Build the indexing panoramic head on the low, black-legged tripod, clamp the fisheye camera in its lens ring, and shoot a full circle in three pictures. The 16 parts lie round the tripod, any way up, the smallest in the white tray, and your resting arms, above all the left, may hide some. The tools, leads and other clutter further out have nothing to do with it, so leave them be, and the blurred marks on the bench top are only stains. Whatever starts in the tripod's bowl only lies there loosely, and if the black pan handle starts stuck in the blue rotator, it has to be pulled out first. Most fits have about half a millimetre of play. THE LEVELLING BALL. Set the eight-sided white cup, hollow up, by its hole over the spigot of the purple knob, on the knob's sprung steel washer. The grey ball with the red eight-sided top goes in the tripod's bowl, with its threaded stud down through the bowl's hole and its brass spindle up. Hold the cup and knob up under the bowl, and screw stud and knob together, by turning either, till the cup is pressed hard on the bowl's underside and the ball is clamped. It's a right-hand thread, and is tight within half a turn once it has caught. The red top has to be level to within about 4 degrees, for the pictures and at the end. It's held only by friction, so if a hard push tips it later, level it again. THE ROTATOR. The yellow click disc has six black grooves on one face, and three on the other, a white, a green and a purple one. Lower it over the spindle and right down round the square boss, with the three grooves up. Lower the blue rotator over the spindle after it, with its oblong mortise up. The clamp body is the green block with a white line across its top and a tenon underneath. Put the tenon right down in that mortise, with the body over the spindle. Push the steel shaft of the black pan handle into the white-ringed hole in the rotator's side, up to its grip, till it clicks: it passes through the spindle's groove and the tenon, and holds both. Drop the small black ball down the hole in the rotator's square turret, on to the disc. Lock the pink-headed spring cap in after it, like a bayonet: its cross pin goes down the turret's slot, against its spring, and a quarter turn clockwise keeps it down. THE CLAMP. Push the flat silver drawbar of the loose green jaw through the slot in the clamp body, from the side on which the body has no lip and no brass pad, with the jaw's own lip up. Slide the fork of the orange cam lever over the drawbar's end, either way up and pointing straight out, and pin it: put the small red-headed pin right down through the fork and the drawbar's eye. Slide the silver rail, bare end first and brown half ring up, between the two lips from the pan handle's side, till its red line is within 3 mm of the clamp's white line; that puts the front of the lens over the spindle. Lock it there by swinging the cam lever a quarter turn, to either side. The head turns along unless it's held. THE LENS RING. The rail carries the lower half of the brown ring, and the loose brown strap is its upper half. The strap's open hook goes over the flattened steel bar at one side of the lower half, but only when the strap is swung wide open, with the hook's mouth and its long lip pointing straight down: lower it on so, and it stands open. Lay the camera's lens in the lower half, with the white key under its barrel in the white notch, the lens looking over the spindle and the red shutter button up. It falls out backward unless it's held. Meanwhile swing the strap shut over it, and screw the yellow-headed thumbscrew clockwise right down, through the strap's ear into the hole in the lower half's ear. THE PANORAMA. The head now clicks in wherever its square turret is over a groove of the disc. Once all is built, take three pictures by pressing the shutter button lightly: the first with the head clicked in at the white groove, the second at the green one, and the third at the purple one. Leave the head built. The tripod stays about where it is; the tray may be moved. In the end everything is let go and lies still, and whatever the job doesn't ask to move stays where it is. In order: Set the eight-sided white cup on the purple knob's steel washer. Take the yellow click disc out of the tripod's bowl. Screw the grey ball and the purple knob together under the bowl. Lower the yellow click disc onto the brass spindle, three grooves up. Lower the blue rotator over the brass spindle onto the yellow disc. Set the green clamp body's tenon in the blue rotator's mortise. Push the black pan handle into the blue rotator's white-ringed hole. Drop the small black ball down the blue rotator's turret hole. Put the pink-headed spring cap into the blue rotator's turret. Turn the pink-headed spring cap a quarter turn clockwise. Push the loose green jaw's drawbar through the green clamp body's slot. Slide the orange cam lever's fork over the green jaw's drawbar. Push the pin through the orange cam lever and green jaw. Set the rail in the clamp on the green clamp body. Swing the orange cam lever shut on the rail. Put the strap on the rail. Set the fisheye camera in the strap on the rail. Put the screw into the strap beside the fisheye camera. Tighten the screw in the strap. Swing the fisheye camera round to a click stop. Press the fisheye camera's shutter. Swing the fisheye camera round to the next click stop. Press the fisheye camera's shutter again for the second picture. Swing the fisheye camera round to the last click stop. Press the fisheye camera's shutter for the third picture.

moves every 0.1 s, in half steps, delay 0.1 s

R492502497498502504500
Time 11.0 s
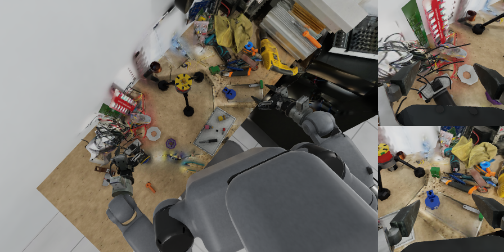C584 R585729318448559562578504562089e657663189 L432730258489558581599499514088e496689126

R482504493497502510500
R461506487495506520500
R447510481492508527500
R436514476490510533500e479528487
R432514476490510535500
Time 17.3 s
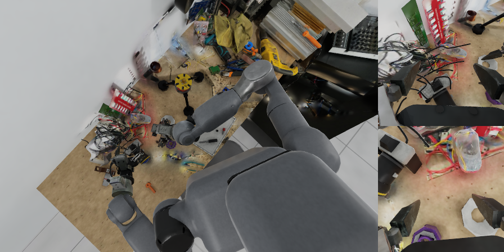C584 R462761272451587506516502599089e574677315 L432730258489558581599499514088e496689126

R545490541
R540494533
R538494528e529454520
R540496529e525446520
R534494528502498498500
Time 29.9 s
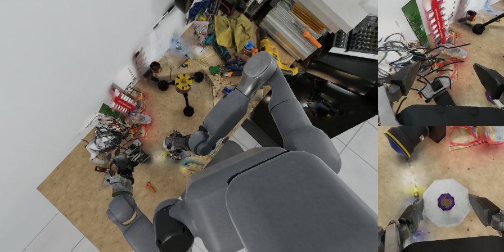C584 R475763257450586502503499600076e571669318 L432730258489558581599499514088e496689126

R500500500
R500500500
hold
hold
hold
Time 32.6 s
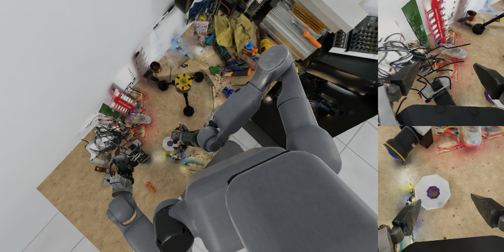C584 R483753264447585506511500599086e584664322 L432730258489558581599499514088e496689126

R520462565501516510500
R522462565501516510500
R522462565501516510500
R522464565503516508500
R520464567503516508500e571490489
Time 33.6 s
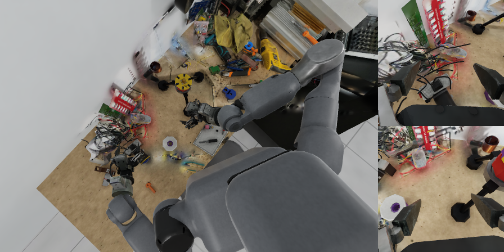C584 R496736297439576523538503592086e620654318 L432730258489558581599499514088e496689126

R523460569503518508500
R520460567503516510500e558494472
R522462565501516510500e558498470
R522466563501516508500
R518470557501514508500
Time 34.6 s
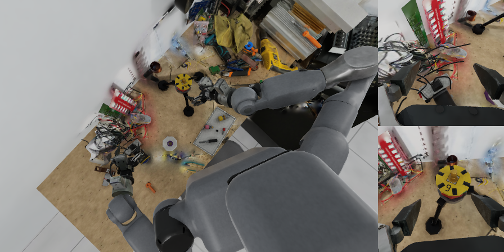C584 R505724320437569536556508582086e638649310 L432730258489558581599499514088e496689126

R502490526
R501492522500504502500
R499492520
R499490520502504502500e506508496
R499492514e506508496
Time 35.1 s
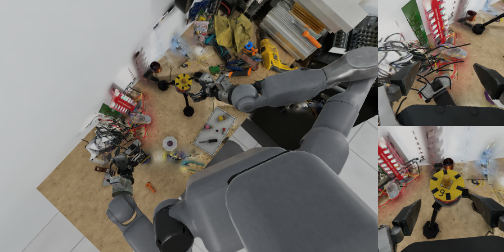C584 R505723324438568538558508581086e639649309 L432730258489558581599499514088e496689126

R497500510
R495504512
R493502511
R494498506
R496496502
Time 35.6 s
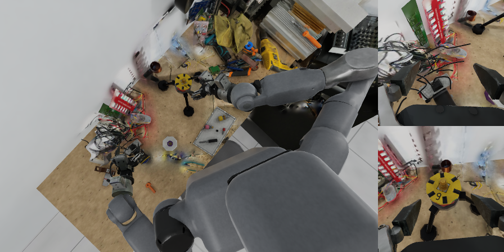C584 R505724326438568539559508580086e638650309 L432730258489558581599499514088e496689126

R496496502
R496498502
R496498502
R496498502
R496496502
R498496502
R498498500
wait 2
R494502504
R488506507
R481516511
R475524516
R475528516
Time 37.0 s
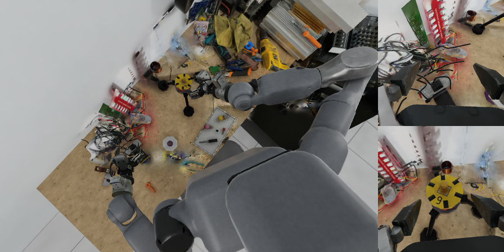C584 R502726328438567540559508580086e636652311 L432730258489558581599499514088e496689126

R479526513
R483522509
R488514507
R490512505
R490510505
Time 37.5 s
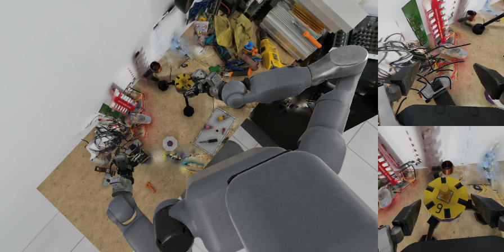C584 R497730331438567540559508580086e631655313 L432730258489558581599499514088e496689126

R490512505
R492510505e496514500
R494510504e498514498
R492506505
R492506505
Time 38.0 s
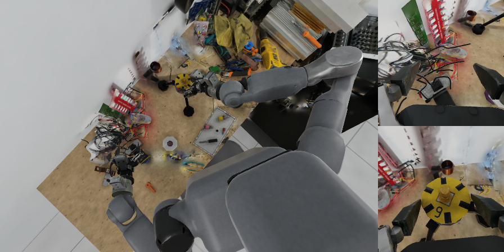C584 R496733331438568540559508580086e629656314 L432730258489558581599499514088e496689126

R494502502
hold
hold
hold
R498500500498500502460
R498500500498500502460
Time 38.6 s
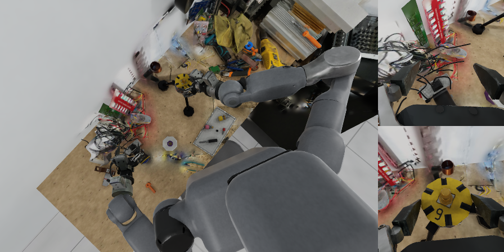C584 R495733332438567539559508580083e629657314 L432730258489558581599499514088e496689126

R500500500500500500460
R500500500500500500460
R500500500500500500460
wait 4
R500496500
R502492500
R502486502
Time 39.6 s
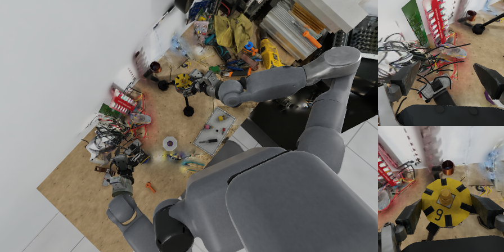C584 R495733332437567539559509580081e629657314 L432730258489558581599499514088e496689126

R502480502
R500464502
R498450504
R497446508
R499450510
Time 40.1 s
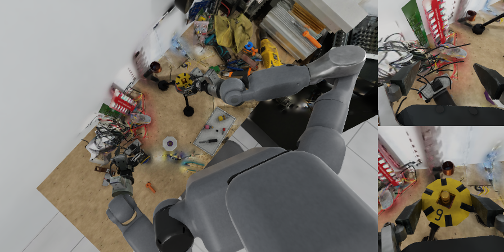C584 R496728331438569538559509580081e630655314 L432730258489558581599499514088e496689126

R499466508
R498480506e506504496
R498490504e504508496
R498492502
R498492502
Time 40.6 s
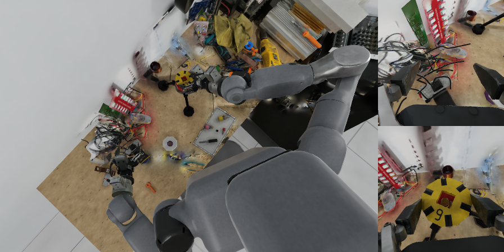C584 R496724332438568539559509580081e631654313 L432730258489558581599499514088e496689126

R498492502
R498494502
R498494502
R498494502
R498494502
R500496502
R500496502
R500496502
R498496500
R498496500
R498496500
R498496502
R498496502
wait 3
R496490496
R493482490
R478464471502500500490
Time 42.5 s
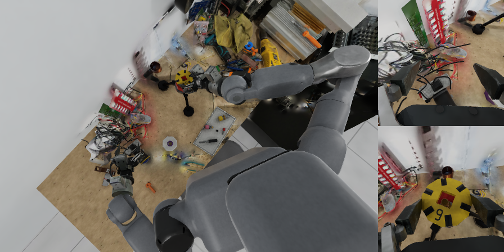C584 R496722332438568539560509580081e630654314 L432730258489558581599499514088e496689126

R465450458504500498490
R448438437504498498490
R441436430504498498490
R441460428504498498490e408526528
R443488434e407536520
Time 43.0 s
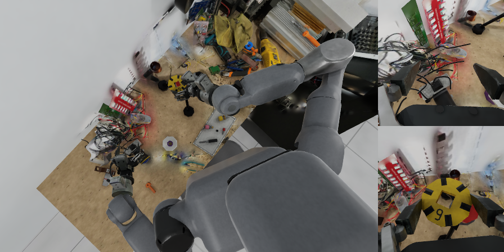C584 R487711321441569542562505579081e617654319 L432730258489558581599499514088e496689126

R465508450
R476532464500498498490
R480556471
R480566463500498494490
R486570471
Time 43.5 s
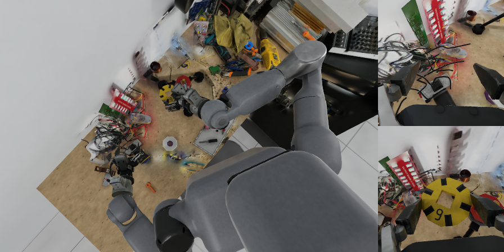C584 R479716311441568543561503579081e603661321 L432730258489558581599499514088e496689126

R486572477
R490578475
R490580475500500496490
R491582479
R493582480e487552479
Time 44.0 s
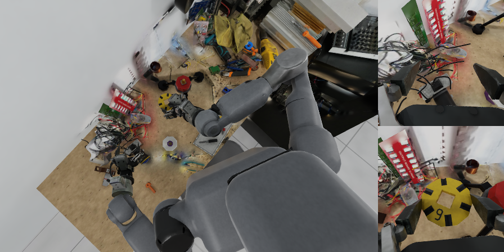C584 R474733306442568544562501579081e596671319 L432730258489558581599499514088e496689126

R495582482e492554476
R497584480
R497582480
R495582482500500496490
R495578482
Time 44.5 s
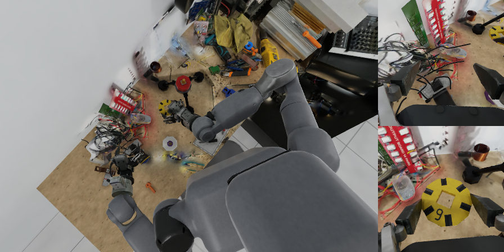C584 R472751303442569545562501579081e593682314 L432730258489558581599499514088e496689126

R495568484e492544472
R499550488e500536476
R499542490
R495534490
R497532490
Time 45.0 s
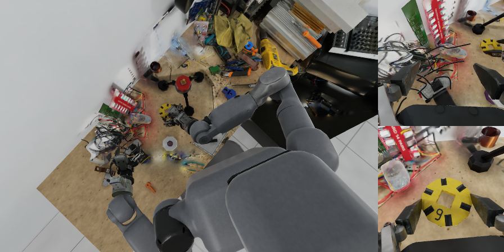C584 R471763301443569545562500578081e591688310 L432730258489558581599499514088e496689126

R499528490
R499522492
R500520494
R500516494
R500516494e501516488
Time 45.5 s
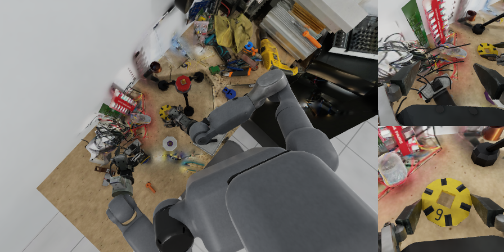C584 R471767301443569545562500578081e590690309 L432730258489558581599499514088e496689126

R499516492e503516488
R502518494
R502510496
R500504496
R500502496
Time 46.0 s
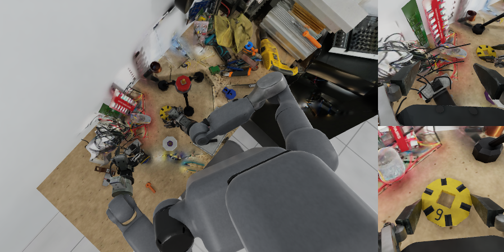C584 R471770300443569544562500579081e591692307 L432730258489558581599499514088e496689126

R500502496
R500504496
R500502496
R500502496
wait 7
R500506500
R500510500
R502514498
R502510498
R500510498
R498510500
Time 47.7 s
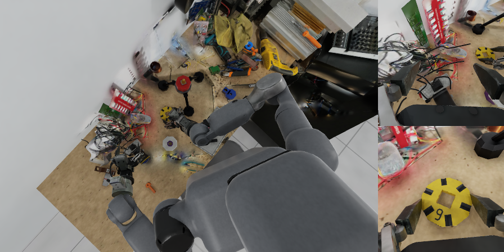C584 R471772299443569544562500579081e590693307 L432730258489558581599499514088e496689126

R500510500
R502508500
R502510500
R502512500
R500500500
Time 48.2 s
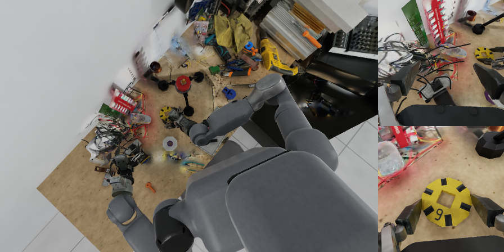C584 R470773300442569544562501579081e590694306 L432730258489558581599499514088e496689126

R500500500500500500490
hold
hold
hold
hold
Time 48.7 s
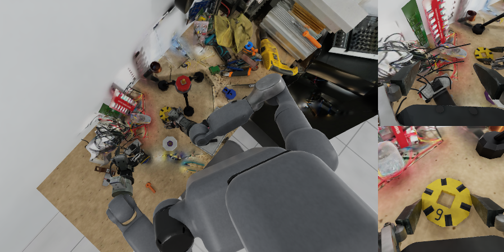C584 R470773300442569545562501579081e590694306 L432730258489558581599499514088e496689126

R500500500500500500514
R500500500500500500508
R500502500500500500507
R502502500
hold
